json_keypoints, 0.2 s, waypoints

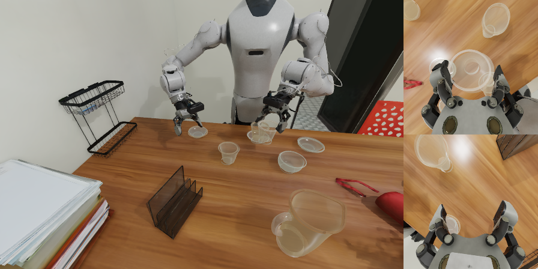R 444 -250 139, 39 42 -82, 74 -67 1, 114. L 392 83 175, 45 -34 -82, -60 -80 0, 96. Camera 1023 -32 565, -78 -22 -58, -25 97 -4
{"right": {"points": [397.7, -300.3, 237.8, 394.4, -205.0, 138.9, 493.6, -294.6, 139.6]}, "left": {"points": [337.0, 123.9, 273.7, 356.9, 36.5, 175.2, 426.1, 129.3, 174.9]}}

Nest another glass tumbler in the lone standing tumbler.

{"right": {"points": [397.9, -300.2, 237.7, 394.6, -205.0, 138.8, 493.7, -294.5, 139.5]}, "left": {"points": [352.4, 92.8, 279.2, 384.0, 20.9, 180.9, 430.1, 80.6, 181.0]}}
